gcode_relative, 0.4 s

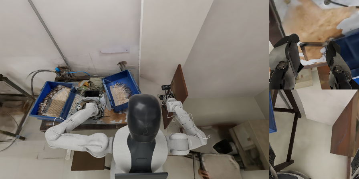R 459 -249 290, 79 10 -60, 12 -99 0, 120. L 346 336 104, 19 -16 -97, 98 3 19, 37. Camera -163 40 1395, 52 -2 -85, -3 -100 1

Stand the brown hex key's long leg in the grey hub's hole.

T2 G91 G1 X2.0 Y11.5 Z22.3 A7.0 B-4.0 C-15.1 S0.0
